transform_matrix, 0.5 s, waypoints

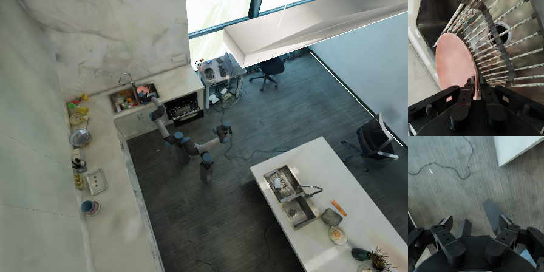R 327 -255 699, 0 -2 -100, -67 -74 2, 85. L 205 1249 435, 33 55 -77, -69 -41 -59, 7. Camera -727 -806 2987, 35 29 -89, 64 -77 0
right matrix: 0.742 -0.670 -0.004 0.327 -0.670 -0.742 -0.017 -0.255 0.009 0.016 -1.000 0.699; gripper: 0.085
left matrix: 0.639 -0.693 0.335 0.205 -0.730 -0.408 0.549 1.249 -0.244 -0.595 -0.766 0.435; gripper: 0.007

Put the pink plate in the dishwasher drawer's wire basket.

left matrix: 0.639 -0.693 0.334 0.202 -0.730 -0.409 0.547 1.233 -0.243 -0.593 -0.768 0.479; gripper: 0.000
